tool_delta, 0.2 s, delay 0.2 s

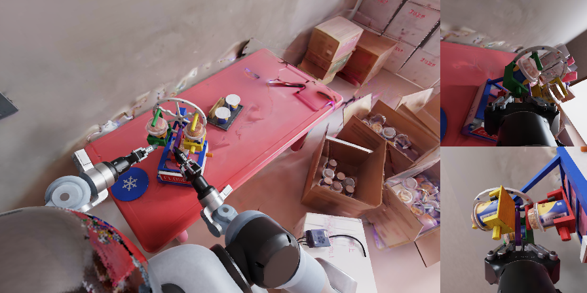R -154 683 436, -59 -40 70, -49 87 8, 15. L -224 667 441, 51 41 76, 70 -71 -9, 16. Camera 883, 0 83 55, 100 0 0

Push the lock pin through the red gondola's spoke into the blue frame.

R509499506499501501485 L500500500500500500484
